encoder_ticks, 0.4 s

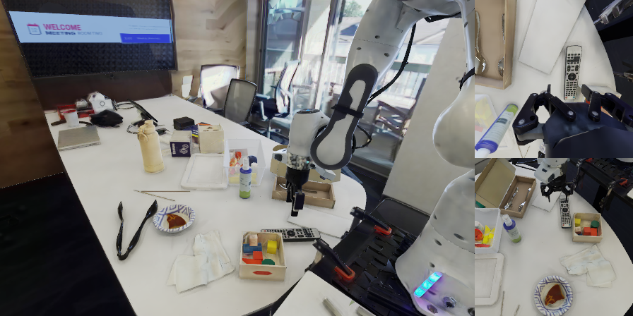R joints -36 34 16 -144 -46 170 -27, 405 -56 104, -3 5 -100, -77 64 5, 76. Camera 36 527 642, 67 -59 -46, -65 -76 2
1637,2435,2235,412,1526,3986,1737,76

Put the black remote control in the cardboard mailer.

1918,2480,1996,401,1399,4136,1918,77
